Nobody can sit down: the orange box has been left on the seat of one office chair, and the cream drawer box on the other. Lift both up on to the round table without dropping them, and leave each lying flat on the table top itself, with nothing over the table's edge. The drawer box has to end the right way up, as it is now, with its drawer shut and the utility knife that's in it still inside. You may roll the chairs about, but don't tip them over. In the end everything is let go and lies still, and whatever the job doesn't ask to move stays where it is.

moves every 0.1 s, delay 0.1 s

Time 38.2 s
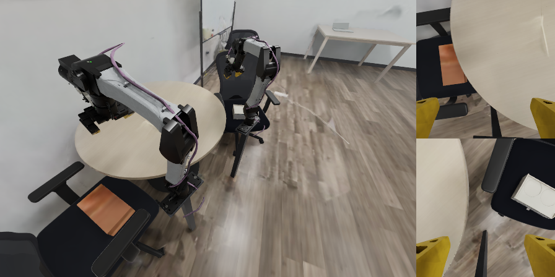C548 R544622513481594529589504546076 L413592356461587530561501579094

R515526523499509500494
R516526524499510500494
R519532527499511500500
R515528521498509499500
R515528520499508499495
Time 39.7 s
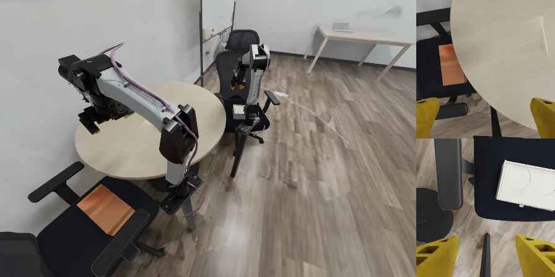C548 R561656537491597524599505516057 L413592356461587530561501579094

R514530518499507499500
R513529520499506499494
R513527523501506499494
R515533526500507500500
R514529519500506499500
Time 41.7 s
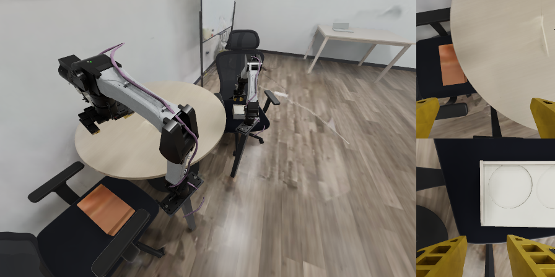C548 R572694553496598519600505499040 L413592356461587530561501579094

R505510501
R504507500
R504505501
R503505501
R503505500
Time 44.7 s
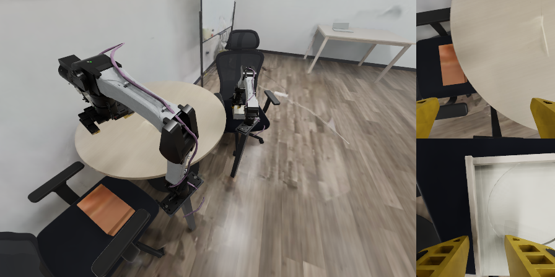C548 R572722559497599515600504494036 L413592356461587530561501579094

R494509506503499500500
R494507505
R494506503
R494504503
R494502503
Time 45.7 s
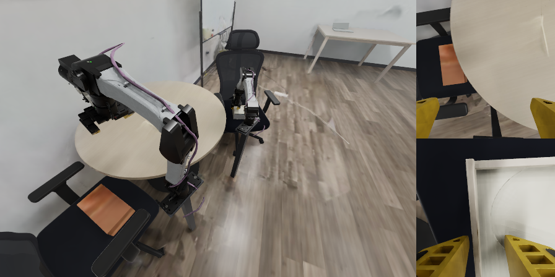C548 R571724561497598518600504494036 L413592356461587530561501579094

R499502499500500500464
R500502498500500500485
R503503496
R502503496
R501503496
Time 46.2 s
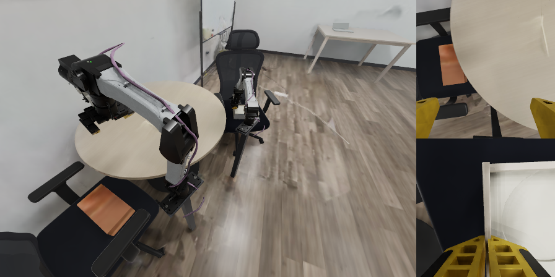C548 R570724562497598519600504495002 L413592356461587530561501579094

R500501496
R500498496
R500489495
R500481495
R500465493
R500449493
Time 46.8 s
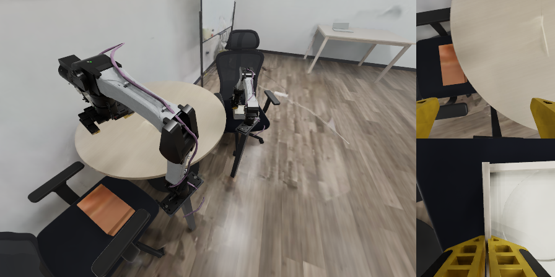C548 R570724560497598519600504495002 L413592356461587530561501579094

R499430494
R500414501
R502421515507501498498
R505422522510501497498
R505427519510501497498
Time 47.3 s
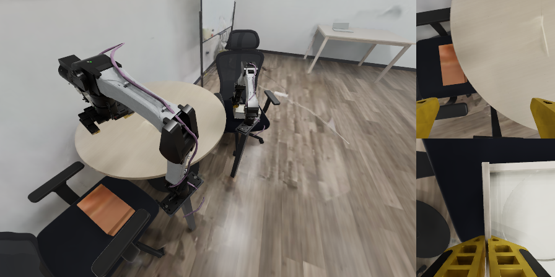C548 R569711551494599511600507495002 L413592356461587530561501579094

R506435510507501497498
R505441507505501496498
R505451511506501496498
R505459514507501496498
R507463515507501496498
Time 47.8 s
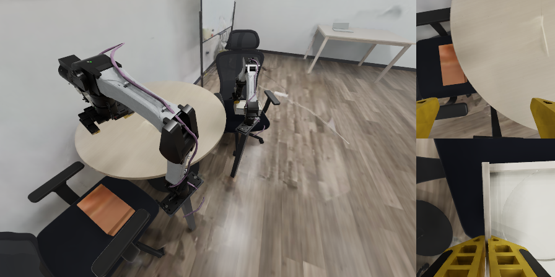C548 R569701550493599511600507495002 L413592356461587530561501579094

R507464516507501496498
R507463517508501496498
R506463518509501496498
R506464519509501496498
R506470517508501497498
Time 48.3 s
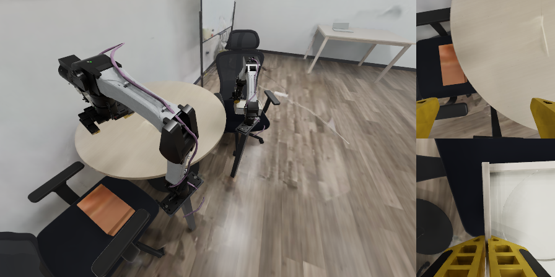C548 R569698550494599512600507495002 L413592356461587530561501579094

R505481512505501497498
R503492507503501498498
R501499503
R501500503
R500500503
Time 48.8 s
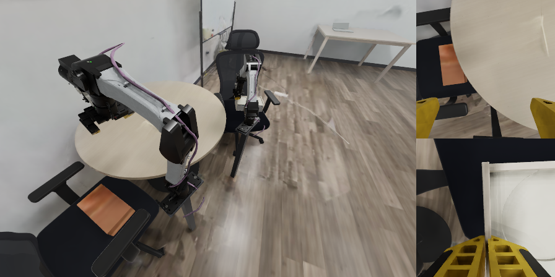C548 R570692554497598517600504494002 L413592356461587530561501579094

R500500503
R500500503
R500500503
R499500503
R499500502
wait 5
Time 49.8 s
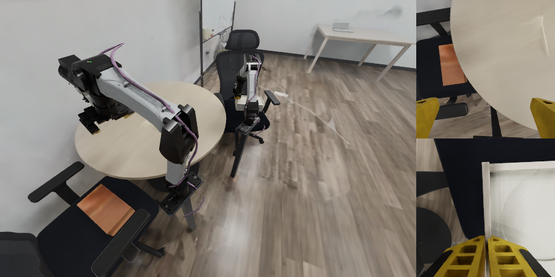C548 R570692554497598518600504494002 L413592356461587530561501579094

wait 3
R499497498499498500498
R497494497499496500498
R494484494499490500498
R490474492499485500498
R485460488499479501498
R479451486500474501498
R475448481499470502498
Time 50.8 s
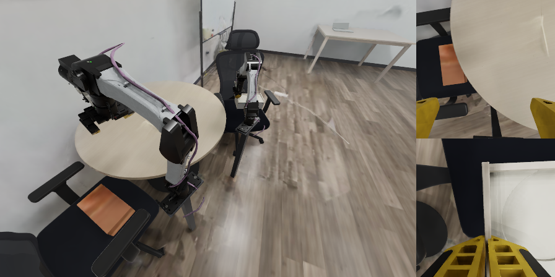C548 R569685553496598518600503505002 L413592356461587530561501579094

R473450477498468502498
R472455472496468502498
R473457470495468502498
R471457471496467502498
R470454473497467502498
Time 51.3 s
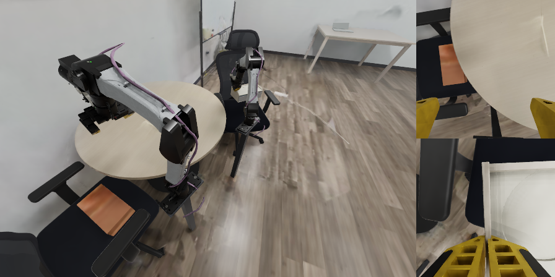C548 R561666547491598516592502539002 L413592356461587530561501579094

R468451476499467503498
R467449478500467503498
R465451476500467504498
R463454473499468504498
R461459469499468504498
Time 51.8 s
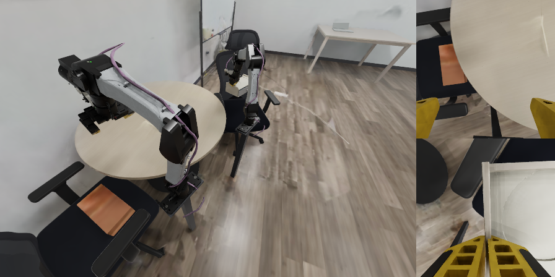C548 R552650538488599510572502570002 L413592356461587530561501579094

R459462467498468504498
R459467467499469504498
R459469468499471505498
R468476475500477505498
R468479475499478505498
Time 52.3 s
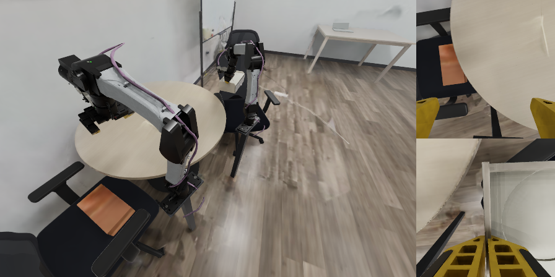C548 R539639526486599503542503591002 L413592356461587530561501579094

R466480474500477506498
R470482478500481506498
R465482476500479506498
R462483474500478506498
R467485478500481506498
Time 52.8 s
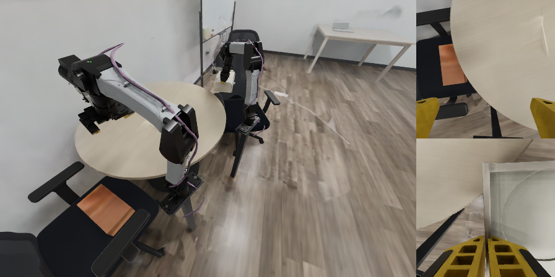C548 R530636517487599498519504598002 L413592356461587530561501579094

R464487475500479506498
R463488474500478507498
R468488478500481507498
R464489475500480507498
R462491473499478507498
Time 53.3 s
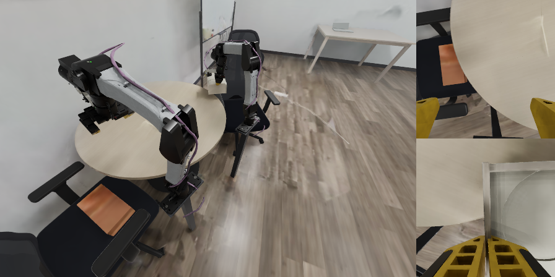C548 R519635508489599494494505600002 L413592356461587530561501579094

R467492477499482507498
R464496475498479507498
R463500474497478506498
R467501477497481506498
R464508476496480506498
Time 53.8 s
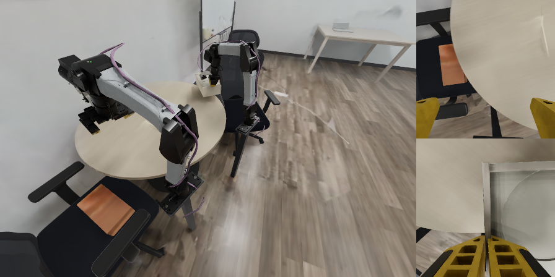C548 R510634500489599493470503595002 L413592356461587530561501579094

R464516475495479505498
R468517480495482504498
R469522482495483505498
R474522485495486505498
R476523486495488505498
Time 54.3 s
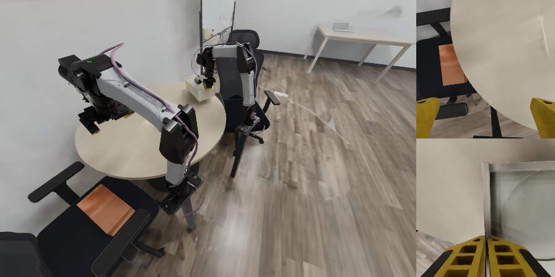C548 R501638493491599491450503587002 L413592356461587530561501579094

R481522487494490504498
R484523487493492503498
R487522488493493503498
R488521489493495504498
R488521488493495504498
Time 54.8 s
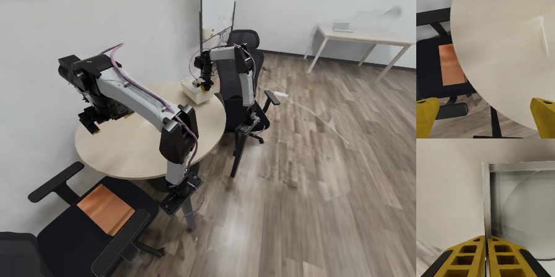C548 R498642492491599491443502582002 L413592356461587530561501579094

R487520488493495504498
R488520489493495504498
R489520489493496504498
R490518490493497504498
R490515489493497503498
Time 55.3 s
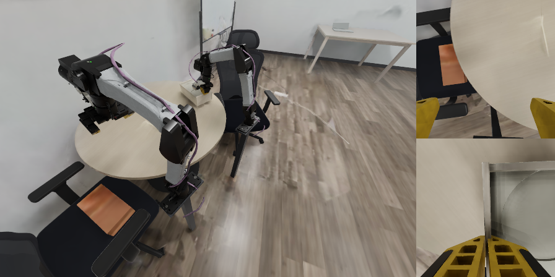C548 R498646491491599492441502581002 L413592356461587530561501579094

R490512490493497503498
R490511490493497503498
R491511490493498503498
R491510490493498504498
R492508490493498504498
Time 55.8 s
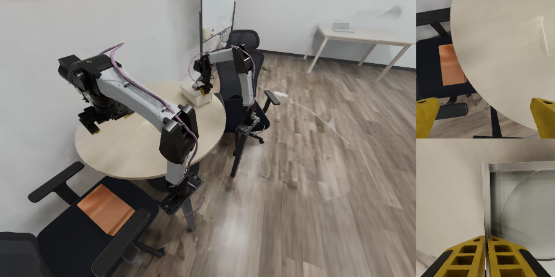C548 R497647491491599491440502580002 L413592356461587530561501579094

R494505491494498503498
R496504492495499502498
R499503494497499500498
R502502495
R503501496
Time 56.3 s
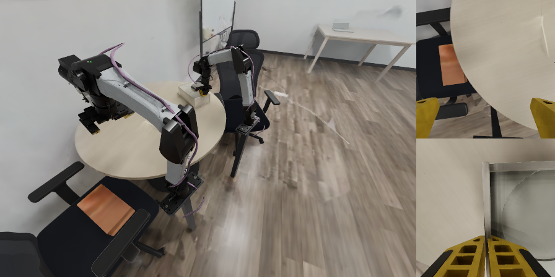C548 R494649490487598487439503579002 L413592356461587530561501579094

R504501497
R504501497
R504501498
R504501498
R503501498
R503501498
R503501498
R503501499
R503501498
R503501498
R502501499
R502501499
R503501499
R502501499
R502501499
R502501499499500499528
R502501499499500499528
R501501500500501500520
R498501503
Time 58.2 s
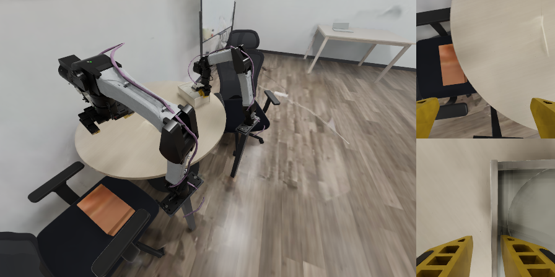C548 R496649488489598485438505578028 L413592356461587530561501579094

R497501503
R497501503
R497501503
R498497502
R499493502
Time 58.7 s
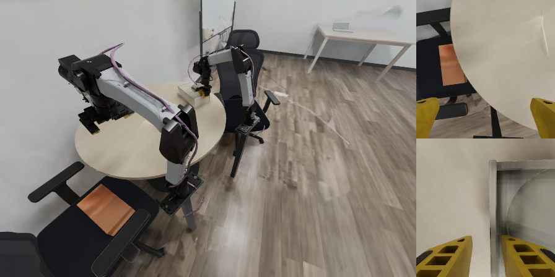C548 R495649489489598485438504578029 L413592356461587530561501579094

R500482502500501501514
R501472503501501502514
R503456506502500504530
R505446507503500505523
R510440506504500506532
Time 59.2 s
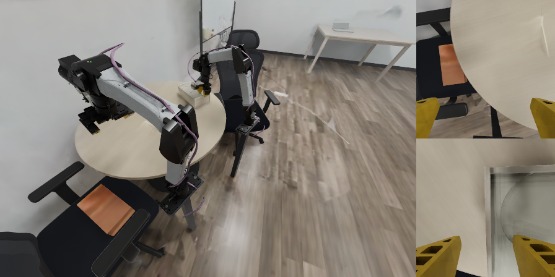C548 R494644490488598486438503579058 L413592356461587530561501579094

R513439506504500507520
R514449502503500506520
R512459500502499505510
R509474498501499503506
R506481498501499503500
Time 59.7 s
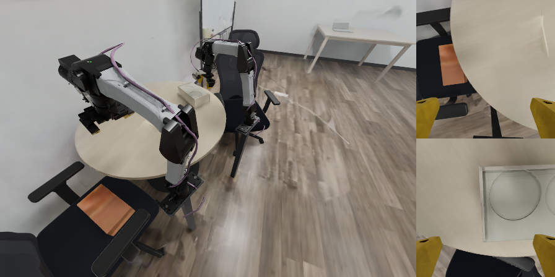C548 R497628492482598490439497579093 L413592356461587530561501579094

R504484499501499503500
R503484500502499504500
R502484500502500504500
R502484501502500504500
R502486501502500504500
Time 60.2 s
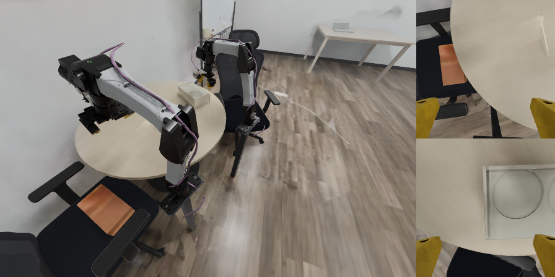C548 R498627492482598490438497579093 L413592356461587530561501579094

R500490500
R500496500
hold
R499502500
R499502500
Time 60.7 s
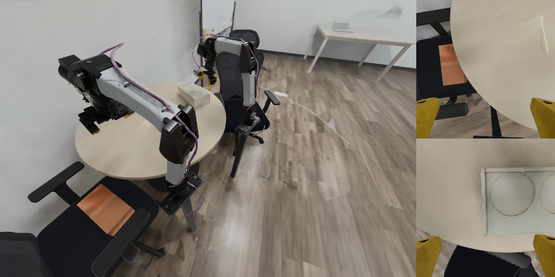C548 R498624492479597491438494579093 L413592356461587529561501579094

R499502500
R499502501
R499502501
R499502501
R499502500
R499502500
R499502500
R500502500 L501503497500498500500
R500502500 L501505495500497499500
R500502500 L503513488500492498500
R500502500 L504516482501488497500
R500502500 L505523473501482497500
R500502500 L504525469501479497500
R500502500 L502519477501483498500
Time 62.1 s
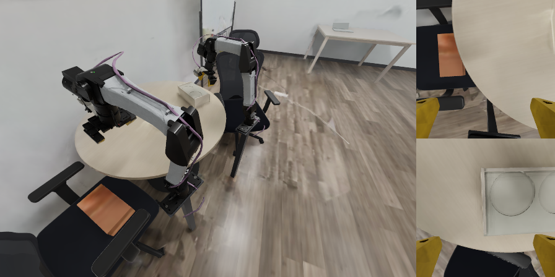C548 R498624492479597491438494579093 L415599351463589525553498585094

R500502500 L501519477501482498500
R500502500 L501523476501480498500
L502521478501482498500
L503522476501480498500
L501523475501479499500
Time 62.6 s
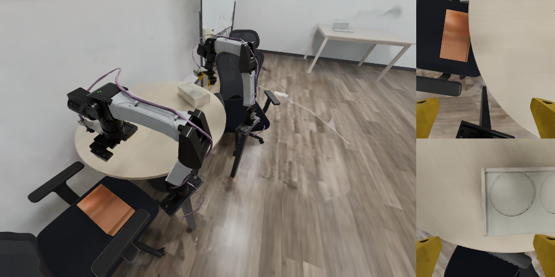C548 R498624492479597491438494579093 L417609341464592517533496594094

L501520479501482499500
L502522477500481499500
L501524476501479499500
L501520479500482499500
L502522478500480499500
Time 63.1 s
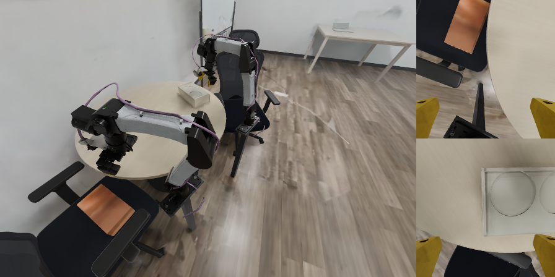C548 R498624492479597491438494579093 L418619333465593509510494599094

L501524477500479499500
L501521479500482499500
L502523478500480499500
L500525477500479499500
L501522480500482499500
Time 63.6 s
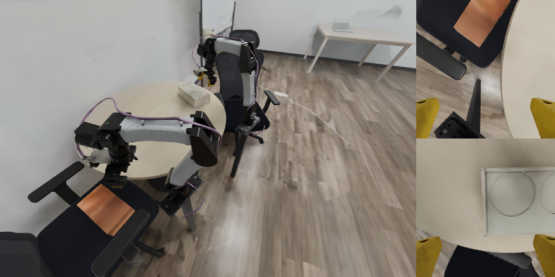C548 R498624492479597491438494579093 L419628325467594502488493599094

L501524479500481499500
L500527478500479499500
L501523480499482499500
L501526479499481499500
L499529478499479499500
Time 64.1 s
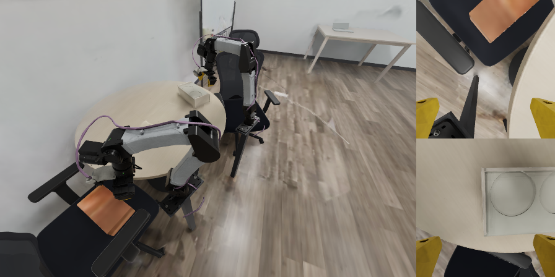C548 R498624492479597491438494579093 L421639318471596496465493593094

L501527480499482498500
L501530479499481497500
L499530478499480499500
L499528480499482499500
L500531481499481498500
